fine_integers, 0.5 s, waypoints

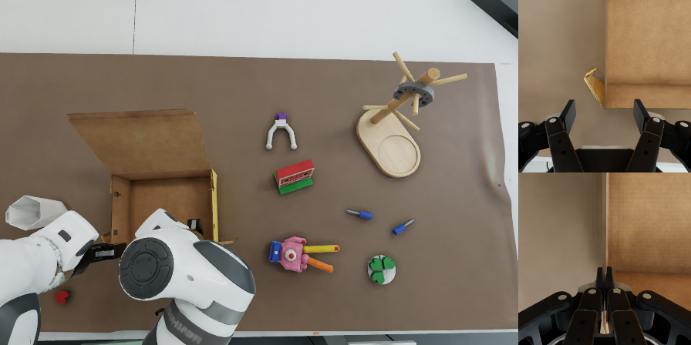R 381 126 81, -6 0 -100, 100 7 -5, 4. L 378 338 116, -1 0 -100, 7 -100 -1, 70. Camera 462 0 751, 15 -2 -99, 1 -100 2
38146,12585,8118,-21158,-22645,557,391,37846,33798,11609,-31346,-1150,181,6978

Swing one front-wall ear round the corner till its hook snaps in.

38133,12551,8177,-21168,-22663,561,31,38459,33717,9334,-31363,-1155,61,7044
